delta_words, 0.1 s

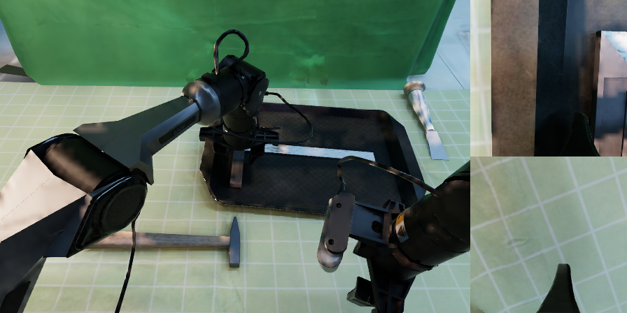R 175 427 172, -12 99 12, 34 -7 94, 60. L 17 496 442, 2 97 23, 100 0 -9, 41. Camera 528, 1 75 66, 100 -2 0

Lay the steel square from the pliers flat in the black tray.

R right 0 open 1 L left 6 up 37 near 11 tipaway 2 tipright 2 open 1
